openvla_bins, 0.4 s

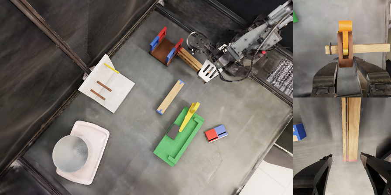R 234 -104 746, -9 13 99, 67 -72 16, 48. L 139 378 582, 3 13 99, 67 73 -12, 24. Camera 766, 0 -18 -98

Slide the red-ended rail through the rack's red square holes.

127 129 137 128 128 128 190 128 128 128 128 128 128 0
